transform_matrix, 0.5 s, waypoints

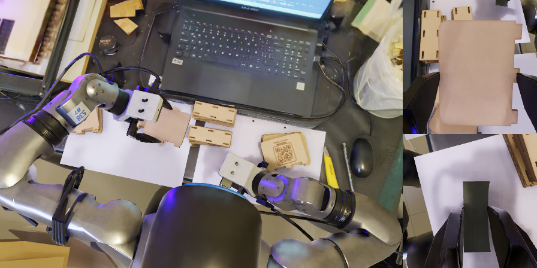R 142 -43 41, 11 52 -85, 97 -24 -2, 21. L 212 129 108, -9 -71 -70, -100 9 3, 71. Camera 103 27 761, 16 3 -99, 21 -98 1
right matrix: 0.213 0.971 0.107 0.142 0.821 -0.237 0.520 -0.043 0.530 -0.023 -0.848 0.041; gripper: 0.021
left matrix: -0.043 -0.995 -0.086 0.212 -0.696 0.091 -0.712 0.129 0.716 0.029 -0.697 0.108; gripper: 0.071

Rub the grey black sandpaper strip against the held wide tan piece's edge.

right matrix: 0.170 0.978 0.122 0.159 0.729 -0.209 0.652 -0.041 0.663 -0.022 -0.748 0.068; gripper: 0.007
left matrix: -0.039 -0.996 -0.085 0.211 -0.661 0.090 -0.745 0.117 0.750 0.027 -0.661 0.107; gripper: 0.056
